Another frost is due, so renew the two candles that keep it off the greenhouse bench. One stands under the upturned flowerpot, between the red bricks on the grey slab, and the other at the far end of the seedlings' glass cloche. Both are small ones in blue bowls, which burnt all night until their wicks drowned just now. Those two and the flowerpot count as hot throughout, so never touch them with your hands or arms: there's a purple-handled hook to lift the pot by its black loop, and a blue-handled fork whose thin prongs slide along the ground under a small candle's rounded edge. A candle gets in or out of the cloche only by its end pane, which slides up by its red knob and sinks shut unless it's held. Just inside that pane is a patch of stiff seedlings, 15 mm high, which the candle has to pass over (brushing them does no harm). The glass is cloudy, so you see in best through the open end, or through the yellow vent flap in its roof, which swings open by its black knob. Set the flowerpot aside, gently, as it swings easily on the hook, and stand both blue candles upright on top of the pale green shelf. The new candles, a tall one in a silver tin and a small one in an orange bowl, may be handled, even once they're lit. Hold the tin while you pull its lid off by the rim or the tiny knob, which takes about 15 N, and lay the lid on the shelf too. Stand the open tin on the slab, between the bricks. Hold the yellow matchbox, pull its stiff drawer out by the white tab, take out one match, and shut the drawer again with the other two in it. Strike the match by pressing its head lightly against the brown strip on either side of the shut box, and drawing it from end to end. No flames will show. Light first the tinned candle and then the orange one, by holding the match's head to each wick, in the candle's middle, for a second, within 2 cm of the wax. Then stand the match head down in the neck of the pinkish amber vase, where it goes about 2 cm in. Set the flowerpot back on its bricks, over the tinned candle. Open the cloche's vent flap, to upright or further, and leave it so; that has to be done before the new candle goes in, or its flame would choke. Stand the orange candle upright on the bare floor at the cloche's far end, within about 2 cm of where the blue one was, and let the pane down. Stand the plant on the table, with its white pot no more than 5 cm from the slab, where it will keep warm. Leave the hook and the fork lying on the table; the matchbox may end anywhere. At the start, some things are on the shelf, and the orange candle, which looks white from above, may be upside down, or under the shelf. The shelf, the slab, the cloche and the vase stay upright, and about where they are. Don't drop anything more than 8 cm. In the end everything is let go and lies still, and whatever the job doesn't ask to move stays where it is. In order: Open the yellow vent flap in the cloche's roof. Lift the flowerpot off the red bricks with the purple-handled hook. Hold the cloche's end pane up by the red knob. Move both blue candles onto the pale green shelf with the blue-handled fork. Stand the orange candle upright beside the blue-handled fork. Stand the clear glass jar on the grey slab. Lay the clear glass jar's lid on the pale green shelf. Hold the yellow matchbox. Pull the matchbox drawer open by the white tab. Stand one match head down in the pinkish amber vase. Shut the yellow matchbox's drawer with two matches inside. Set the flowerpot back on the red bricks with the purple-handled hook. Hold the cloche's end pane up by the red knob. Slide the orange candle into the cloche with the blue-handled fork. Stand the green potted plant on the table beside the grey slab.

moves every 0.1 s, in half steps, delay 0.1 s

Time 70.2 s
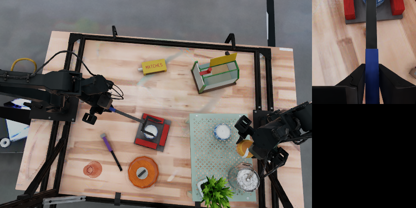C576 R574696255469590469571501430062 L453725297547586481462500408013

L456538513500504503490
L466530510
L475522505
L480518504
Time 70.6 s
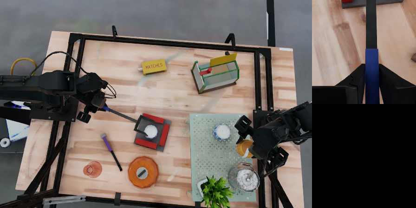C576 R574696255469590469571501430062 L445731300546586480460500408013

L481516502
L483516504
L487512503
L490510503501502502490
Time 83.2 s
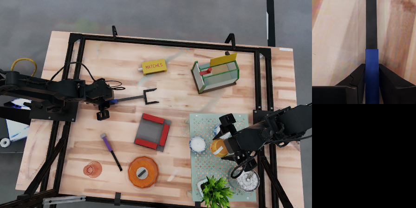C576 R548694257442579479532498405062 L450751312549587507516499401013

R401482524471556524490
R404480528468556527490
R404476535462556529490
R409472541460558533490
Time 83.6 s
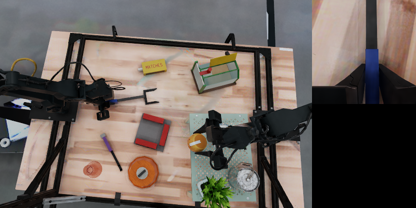C576 R528690262423564491496481402062 L450751312549587507516499401013

R415470544457556536490
R421468549454554538490
R428468554449552539490
R437470559449550542490
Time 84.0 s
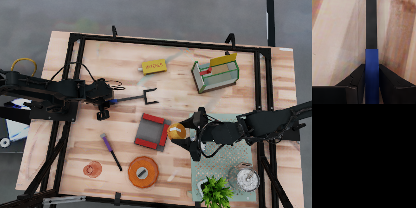C576 R511685271410542508469449420062 L450751312549587507516499401013

R449470560449548545490
R457472561447544546490
R466474562448540548490
R476474562450536549490
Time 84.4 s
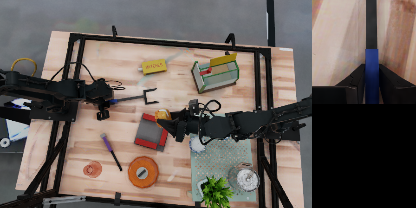C576 R501679283406520529469416456062 L450751312549587507516499401013

R484478560453532549490
R490482557454528548490
R498486554456524547490
R504488551462522545490
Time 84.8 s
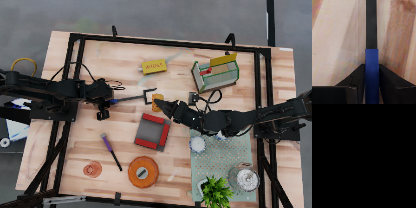C576 R498675295411501546494401491062 L450751312549587507516499401013

R507492546465520542490
R509494542469516538490
R510496534474512534490
R510496528479510531490
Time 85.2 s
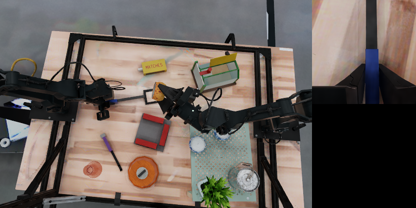C576 R499674304420489559523404513062 L450751312549587507516499401013

R509498524482508525490
R507500518487506519490
R505500512492504509490
hold
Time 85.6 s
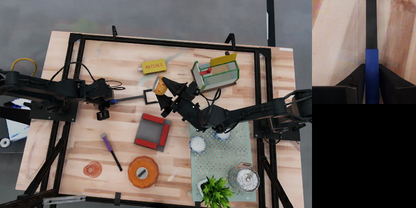C576 R501673309426484565539411522062 L450751312549587507516499401013

hold
hold
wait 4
L501500502500500500540
L500498500500500500540
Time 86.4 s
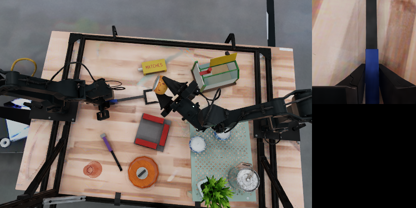C576 R501673309426485566539411523062 L450751312549587507516499401016

L500500500500500500540
L501500502500500500540
L500500500501500502527
L499500498501502502514
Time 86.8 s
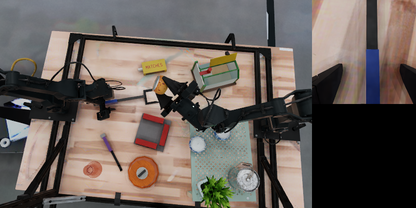C576 R501673309426484566539411523062 L450751312549587507516499401078

hold
hold
hold
hold
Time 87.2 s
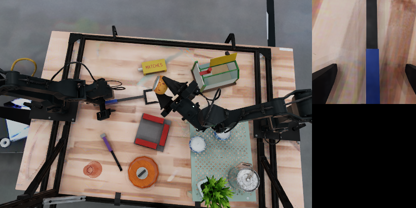C576 R501673309426484566539411523062 L450751312548587507516499401079

L489478499
L477458498
L471448496
L471446496
L485466497
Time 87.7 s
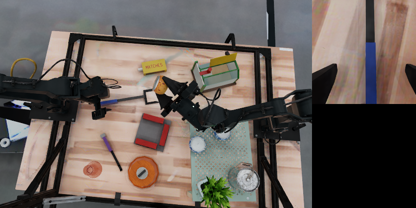C576 R501673309426484566539411523062 L445742312548587507515500401079

L493490498
hold
hold
hold
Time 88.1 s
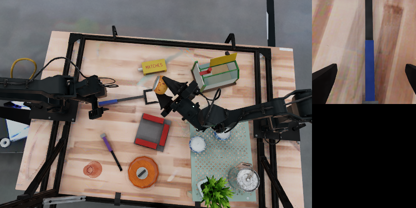C576 R501673309426484566539411523062 L445740311549587507515500401079

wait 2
L509492498499498496500
L534472498493498485500
L567442494489498470500
L595410492484500456500
L609382491481502446500
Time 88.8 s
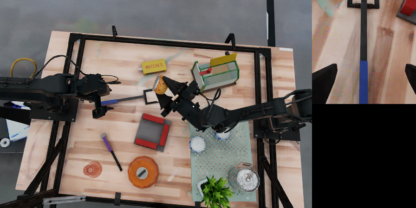C576 R501673309426484566539411523062 L454733311560580503516492402079

L614358494479504440500
L609342494482508437500
L596334494485512437500
L579336495487514441500
